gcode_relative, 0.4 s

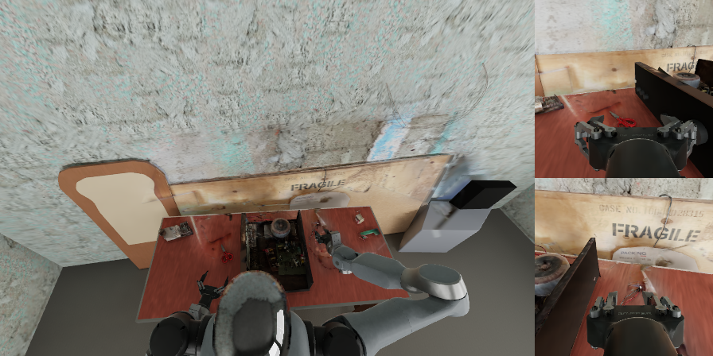R 541 -296 123, 77 14 -62, 24 -97 7, 46. L 289 214 124, 94 -15 -31, -16 -99 1, 102. Camera -71 -22 1244, 66 2 -75, 5 -100 1

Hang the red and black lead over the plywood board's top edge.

T1 G91 G1 X-44.8 Y5.1 Z-14.8 A1.5 B1.0 C5.3 S40.3
